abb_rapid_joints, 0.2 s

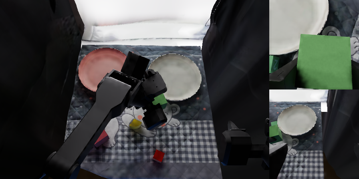R joints 1 70 73 -43 -1 1, 353 -243 281, 76 2 -65, 1 -100 -2, 86. L joints -26 139 124 -46 22 35, 493 -64 83, 23 -54 -81, -92 -39 0, 44. Camera 231 0 702, 44 0 -90, 0 -100 0
T_ROB_R: MoveAbsJ [0.8,69.8,72.7,-43.5,-0.6,0.9], vmax, fine, tool0;
T_ROB_R: g_MoveTo 86.0;
T_ROB_L: MoveAbsJ [-26.3,139.5,124.4,-46.3,22.5,34.9], vmax, fine, tool0;
T_ROB_L: g_MoveTo 44.0;

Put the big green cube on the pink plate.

T_ROB_L: MoveAbsJ [-26.2,139.4,127.2,-49.3,22.5,34.9], vmax, fine, tool0;
T_ROB_L: g_MoveTo 0.0;
